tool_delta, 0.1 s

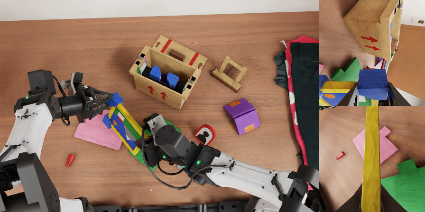R -58 783 183, -72 60 34, 67 47 58, 12. L -154 738 300, 81 48 35, 38 -87 31, 35. Camera 896, 0 93 36, 100 0 0

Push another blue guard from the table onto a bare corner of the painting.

R518495496501506499488 L486494502500500502465
